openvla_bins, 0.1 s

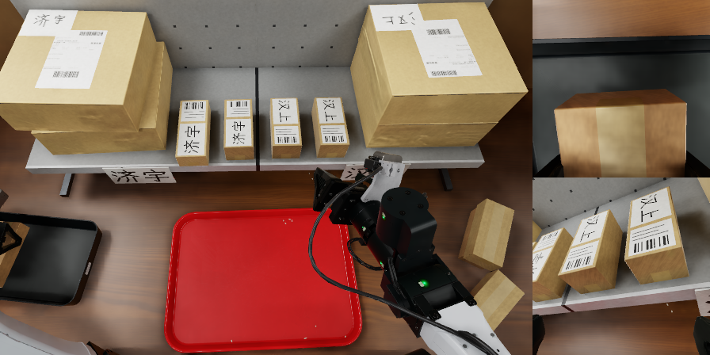R 134 0 618, -29 -61 74, 89 11 44, 92. L -564 135 731, 10 28 96, 99 6 -12, 57. Camera 784, 1 -46 -89

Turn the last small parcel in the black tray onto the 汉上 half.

125 134 123 123 100 135 255 143 123 119 134 122 118 43
